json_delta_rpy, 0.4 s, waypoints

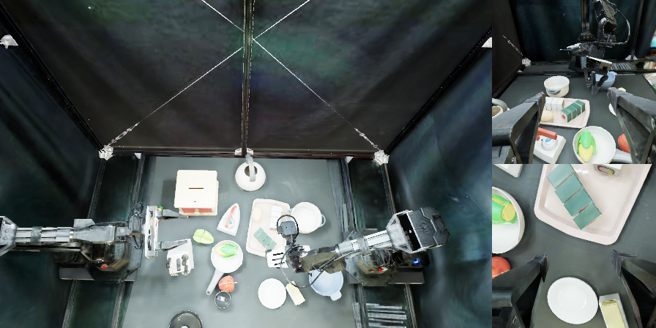R -7 -120 102, 29 29 -91, 20 -95 -24, 65. L 32 179 277, 8 -100 1, -100 -8 0, 68. Camera -216 9 1257, 43 -1 -90, 1 -100 2

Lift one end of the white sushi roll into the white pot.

{"right": {"position": {"x": 117.9, "y": 4.1, "z": 19.7}, "rotation": {"roll": -7.9, "pitch": 2.3, "yaw": -16.5}, "grip": 0.77}, "left": {"position": {"x": 0.0, "y": 0.0, "z": 0.1}}}
